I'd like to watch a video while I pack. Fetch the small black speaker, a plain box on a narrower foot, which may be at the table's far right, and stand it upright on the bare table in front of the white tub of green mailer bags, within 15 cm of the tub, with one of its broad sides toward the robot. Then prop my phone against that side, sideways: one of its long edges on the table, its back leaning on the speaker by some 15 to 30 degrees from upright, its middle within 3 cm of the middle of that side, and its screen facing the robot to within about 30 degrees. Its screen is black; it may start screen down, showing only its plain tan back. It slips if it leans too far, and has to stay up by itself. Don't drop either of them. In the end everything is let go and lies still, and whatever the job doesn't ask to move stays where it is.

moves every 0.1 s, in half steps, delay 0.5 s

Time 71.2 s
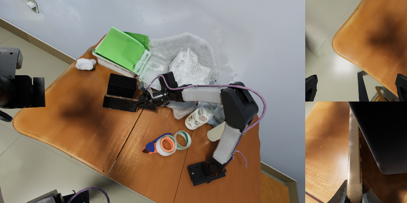C554 R532665351419556483503533594011 L447608310491591541597499524089

R500520510
R502526508502504496490
R502526508502504494490
R500500500500500500490
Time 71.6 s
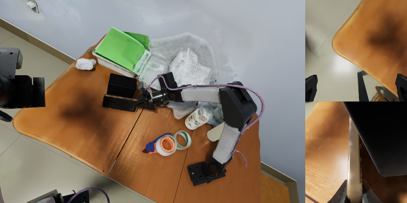C554 R532666351418554482501533595011 L447608310491591541597499524089

hold
hold
hold
R500500502
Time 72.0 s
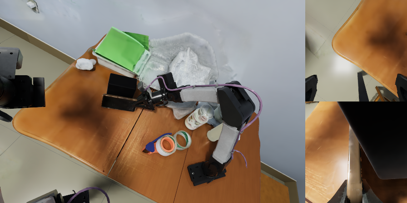C554 R531666352417553482500532595011 L447608310491591541597499524089

R502498504500502500490
R502498506500504500490
R502500508
R502500508
R502502508
R500502506
R500502506
R500502506
R500502506
R500502506
R500502504
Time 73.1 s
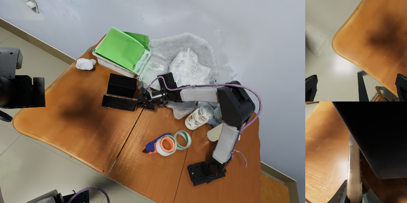C554 R531666352417552483500532595011 L447608310491591541597499524089

hold
hold
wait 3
R502504502
R502504504
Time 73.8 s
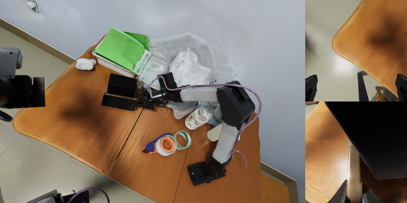C554 R531666353416552483501532595011 L447608311491591541597499524089

R502504504
R500502504
R500504504500502498514
R500502504500502498511
R500502504500502498509
R502506500
R502506500
R502506500
R510502500
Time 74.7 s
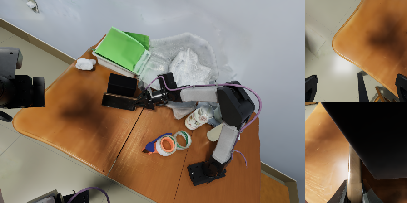C554 R531666353416552484501531595017 L447608311491591541597499524089

R516498503
R532486504
R542474502500504496500
R562448493500512492516
R579424484503520488516
R593404473501534482522
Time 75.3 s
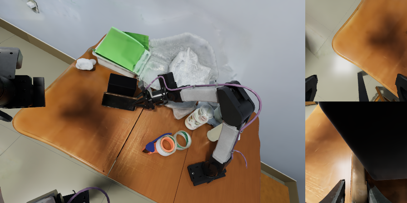C554 R531666353416552484501531595022 L447608311491591541597499524089

R598400467499544476514
R590420462495548472510
R582442466491546472500
R559480477489534477500
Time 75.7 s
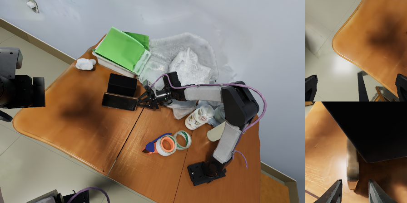C554 R538664355417554487507534594033 L447608311491591541597499524089

R541510482487522481500
R527524487489512487500
R519520489493508490500
R515512489496504494500
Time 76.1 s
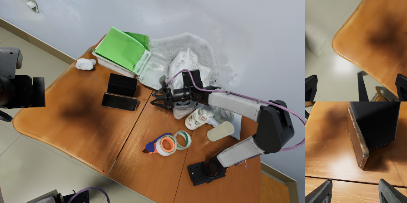C554 R550646351420560505527528592053 L447608311491591541597499524089

R510510491498504496500
R508504490
R504496494
R500490500
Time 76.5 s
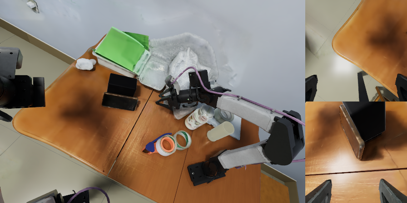C554 R555644350425565511538529588053 L447608311491591541597499524089

R498490502
R498496500
hold
hold
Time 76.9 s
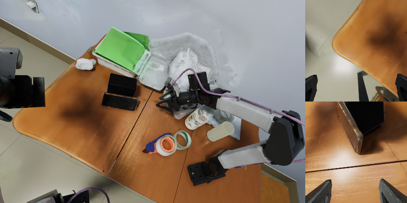C554 R557646348427568510541531586053 L447608311491591541597499524089

hold
hold
hold
hold
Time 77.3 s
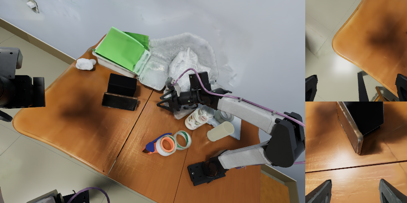C554 R557645348427567511541530586053 L447608311491591541597499524089

hold
hold
hold
hold
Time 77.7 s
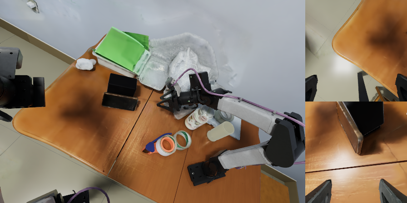C554 R557645348427567511541530586053 L447608311491591541597499524089

hold
hold
hold
hold
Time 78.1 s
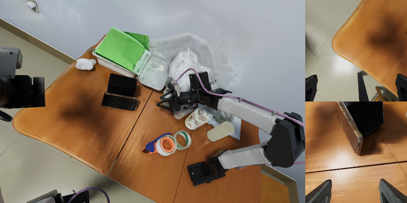C554 R557645349427567512541530586053 L447608311491591541597499524089

done
